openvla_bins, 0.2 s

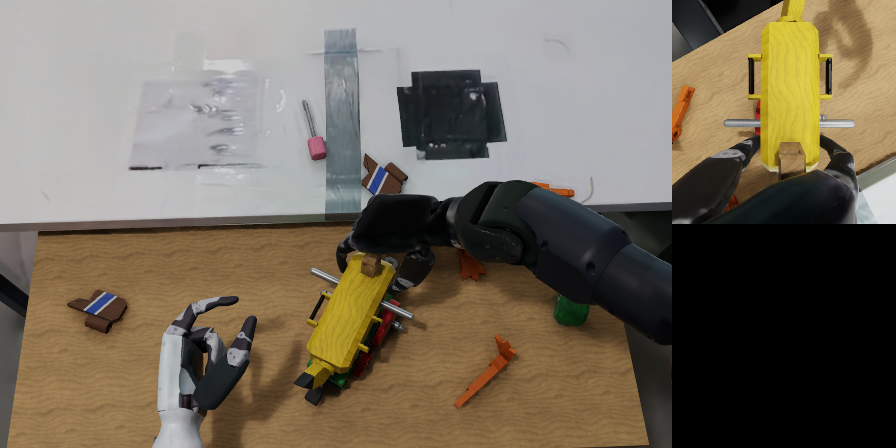R 44 69 905, -12 64 75, -90 -40 19, 56, tips 0 95 172, 1 167 187, -13 98 116, -31 103 119, -51 105 116. L -102 95 796, 65 -75 -14, -67 -64 38, 23, tips 37 93 173, 37 135 184, 37 94 119, 53 96 115, 70 102 112. Camera 905, 0 -42 -91

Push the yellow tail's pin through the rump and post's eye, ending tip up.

128 127 128 127 127 127 30 128 128 128 128 128 128 128 128 128 128 128 128 128 128 128 128 128 128 128 128 128 85 128 128 128 128 128 128 128 128 128 128 128 128 128 128 128
